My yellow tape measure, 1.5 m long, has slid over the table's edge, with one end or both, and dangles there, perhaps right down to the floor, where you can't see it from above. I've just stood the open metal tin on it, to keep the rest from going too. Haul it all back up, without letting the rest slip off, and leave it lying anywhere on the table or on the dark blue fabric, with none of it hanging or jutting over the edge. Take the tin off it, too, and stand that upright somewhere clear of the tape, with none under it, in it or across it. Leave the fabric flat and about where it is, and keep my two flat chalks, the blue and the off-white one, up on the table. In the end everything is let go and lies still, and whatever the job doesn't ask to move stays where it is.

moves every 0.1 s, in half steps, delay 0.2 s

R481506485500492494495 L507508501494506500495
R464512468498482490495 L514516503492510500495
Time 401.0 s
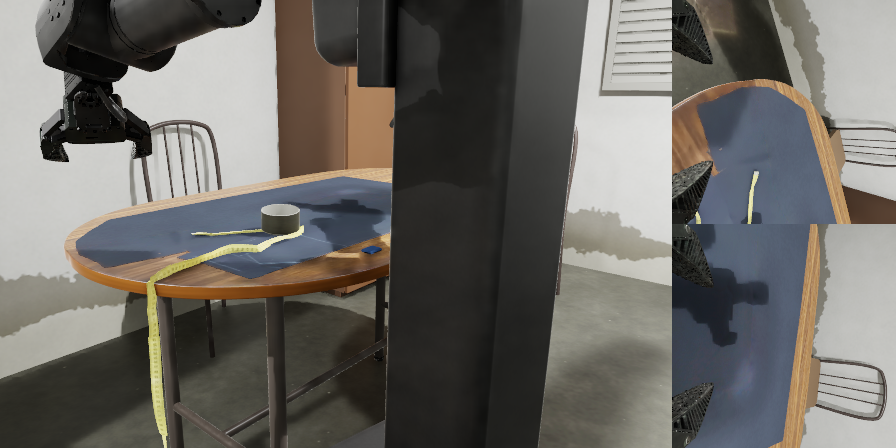C514 R536532612429557542550499587095e580490499 L402536471469559574592501538095e489465378

R440518447497470486487e548482505 L526526505486518500489e441476463
R431522439498466482489e558476512 L534536502480522498491e424472458
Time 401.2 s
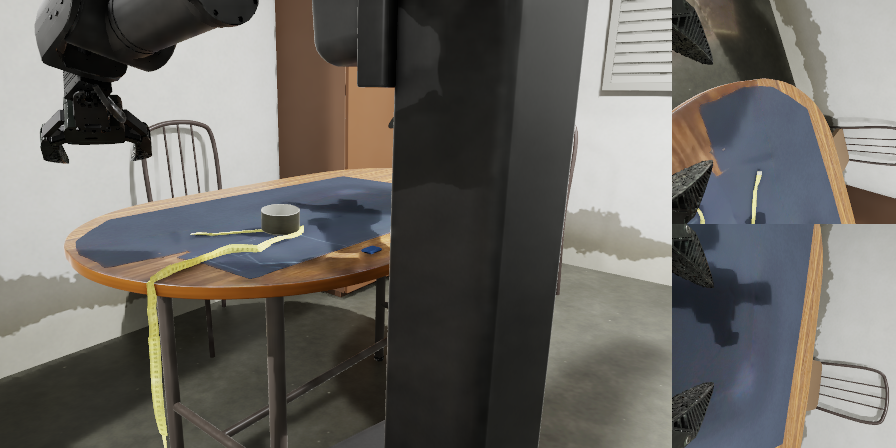C514 R534533610429559539547498588094e581490499 L403537471470561573593502536093e487465377

R428526431498462479484 L537540499477526498486
R428526431497462480488 L535538504479526499490
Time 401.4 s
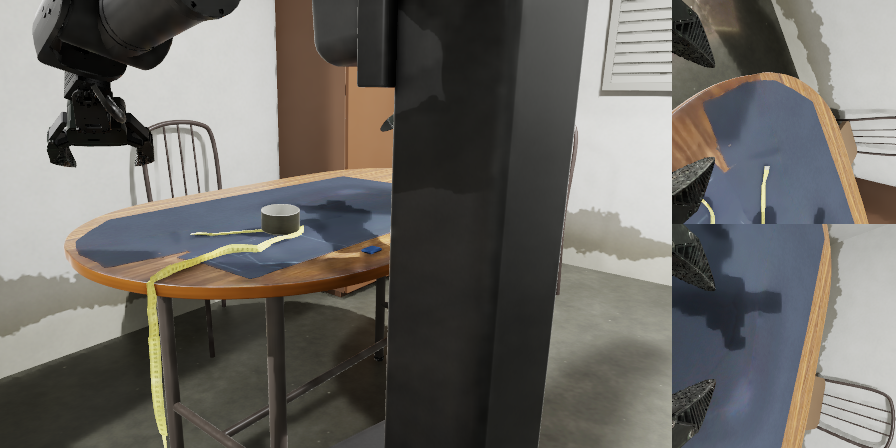C514 R527534605428562531538497593088e584488500 L405539472475565572595504530088e482463374

R422524431498464482485 L534536505479526499486
R417524431500466483489e516490535 L533532506479526499490
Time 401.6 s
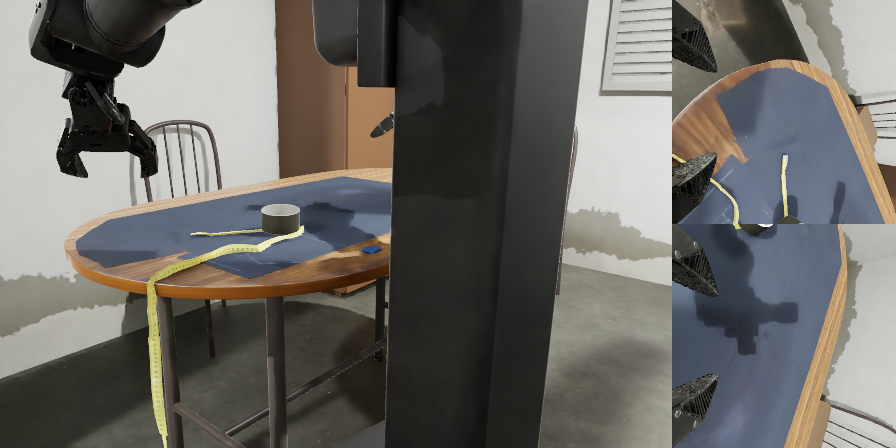C514 R520537598430568521525495597079e588487501 L408544471481571568597505522081e475461371

R411524425498468484485e508494535 L530530509479526499486
R411524422498468484489 L528530508480526500490
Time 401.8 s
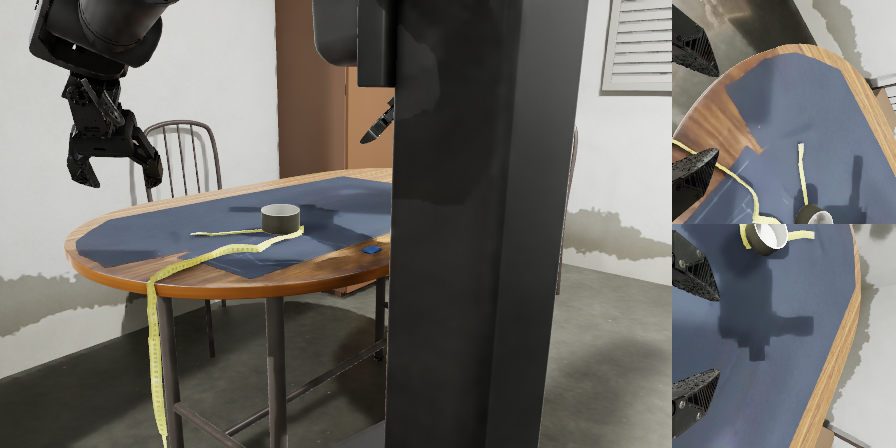C514 R512540591432573513513495599071e589486504 L412548471487576563599506512073e469461370

R407524421500470486485 L527530509480526500485
R407524424500470486489 L527532507479526499489
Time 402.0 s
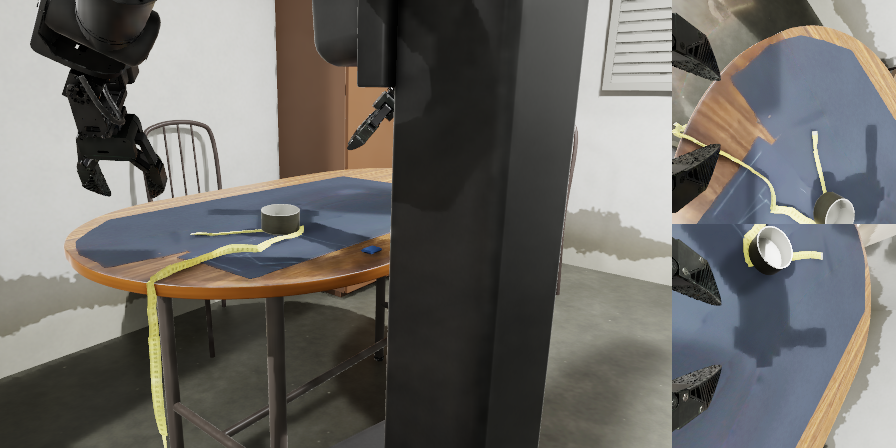C514 R504543584436577505502495600063e590486508 L414551471493581558600507503066e462461370

R407528424497468486484 L526534508480526500487
R408532428498468484488 L527538507480526500492
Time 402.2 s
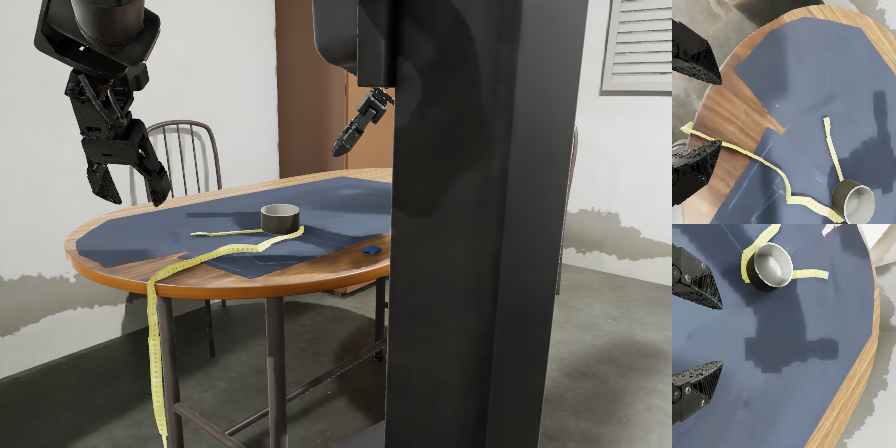C514 R495546576440580498492496600056e587487511 L417554471498586552600507494058e456462371

R411542431500474489490 L534554505480524498495
R411546431500480492495 L537566508480524498500
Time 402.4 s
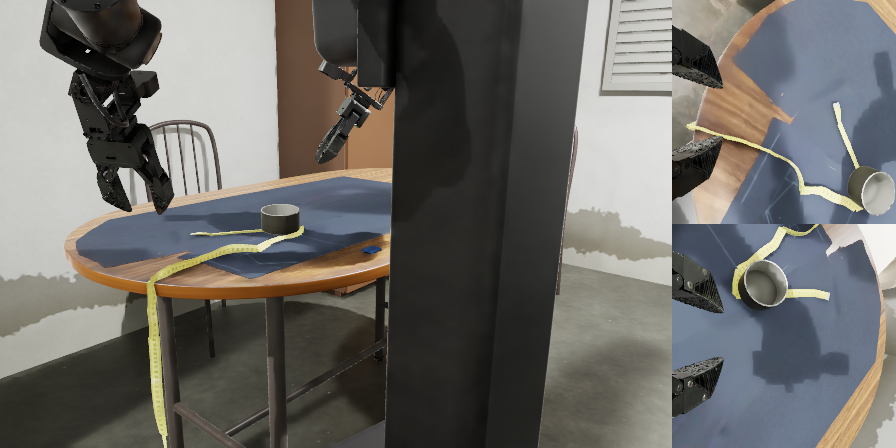C514 R487549568445583491481498598047e582488515 L420558471502589545599506484051e448463374

R424552438498486493500 L530560507482520499500
R430550446499490496500 L520546508486518500500
